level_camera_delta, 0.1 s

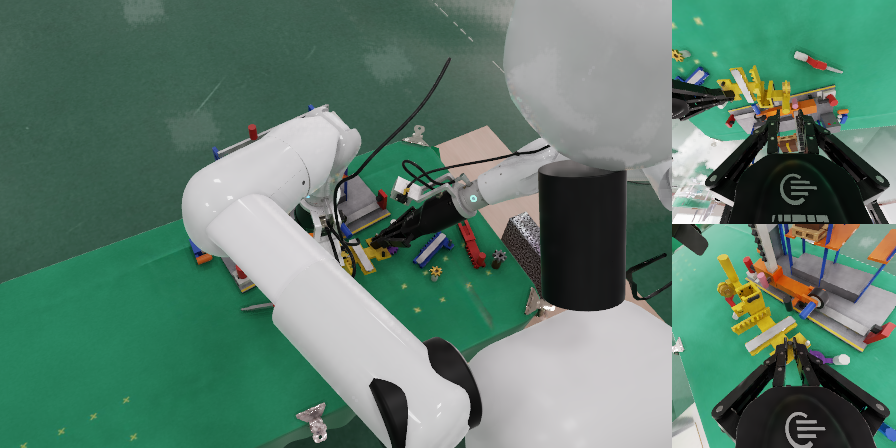R 88 1114 728, -70 71 5, 26 20 95, 10. L -55 1007 662, -9 97 23, -95 -2 -30, 32. Camera 1196, 0 82 57, 100 0 0

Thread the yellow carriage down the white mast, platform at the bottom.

R495500498500500500490 L502505498499500500501
